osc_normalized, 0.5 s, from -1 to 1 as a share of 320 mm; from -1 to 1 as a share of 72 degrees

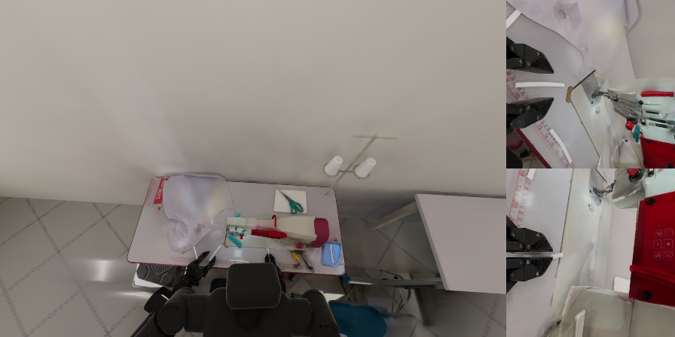R 230 -109 16, 83 15 -54, 18 -98 0, 9. L 212 220 52, 72 -44 -54, -52 -85 0, 40. Camera 79 4 1325, 48 1 -88, 5 -100 2

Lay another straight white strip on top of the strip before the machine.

[-0.001, 0.000, 0.036, 0.001, -0.003, -0.001, 1.00, 0.000, 0.000, 0.000, 0.000, 0.000, 0.000, 0.26]
